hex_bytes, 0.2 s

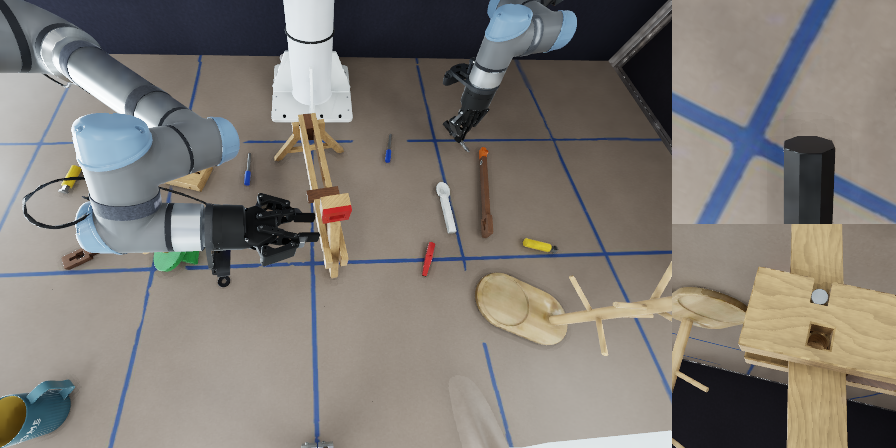R -23 466 205, 95 27 14, -20 21 96, 42. L 407 645 592, 8 99 -14, 86 1 51, 11. Camera 703, 4 91 41, 100 -5 0

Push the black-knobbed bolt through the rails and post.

80080080080080080084882F7567DB87D8686FBFFF
